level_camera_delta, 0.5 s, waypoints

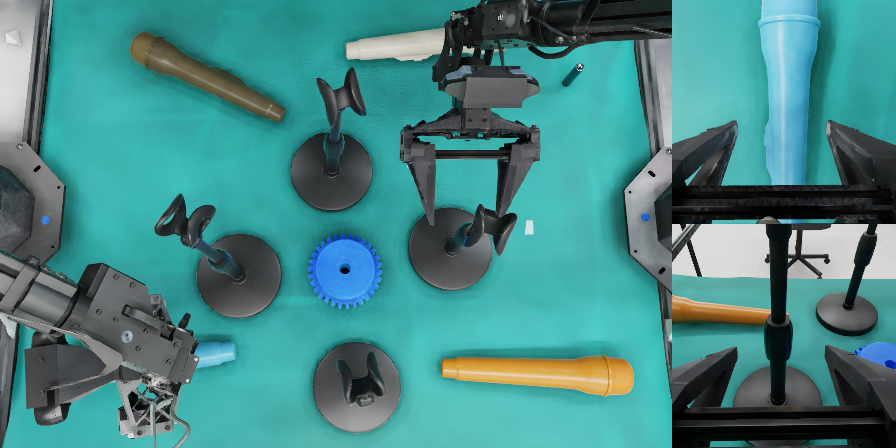R 144 668 146, -1 28 -96, -100 -1 1, 70. L -249 748 -29, -44 89 -9, -15 2 99, 70. Camera 798, -1 98 20, 100 1 0

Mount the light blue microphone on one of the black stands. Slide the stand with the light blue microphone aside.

R503503482499501498500 L485524502502500503500
